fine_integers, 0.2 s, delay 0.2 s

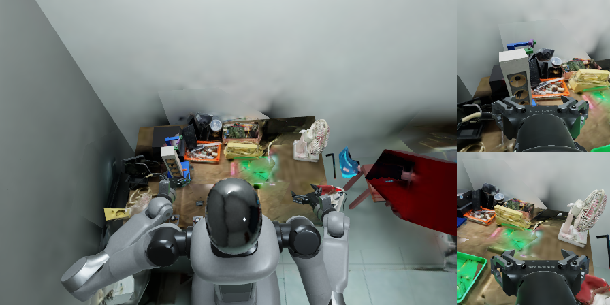R 302 -347 242, 79 21 -57, 25 -97 0, 102. L 424 252 255, 83 -14 -53, -19 -98 -4, 102. Camera -193 9 1502, 49 -1 -87, -6 -100 -2
30229,-34653,24241,-26648,-3371,-13868,10180,42387,25206,25521,26891,-2838,14886,10180

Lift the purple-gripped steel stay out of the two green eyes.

30229,-34653,24241,-26648,-3371,-13868,10180,45778,30581,32998,26809,-3880,15047,5060
